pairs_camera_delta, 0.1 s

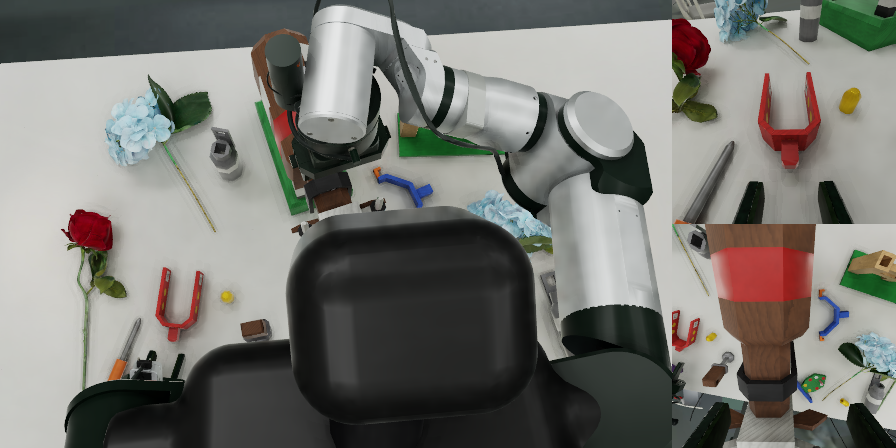R 6 -82 893, 1 27 96, 95 -31 7, 84. L -282 230 1127, 9 -73 68, 99 10 -2, 36. Camera 1192, 0 -22 -98

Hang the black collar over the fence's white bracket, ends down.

R: position x=-17 y=+15 z=+6 rotation rx=-1.5 ry=+0.5 rz=-0.5 grip=+1 | L: position x=+0 y=+0 z=+0 rotation rx=+0.0 ry=+0.0 rz=+0.0 grip=+1
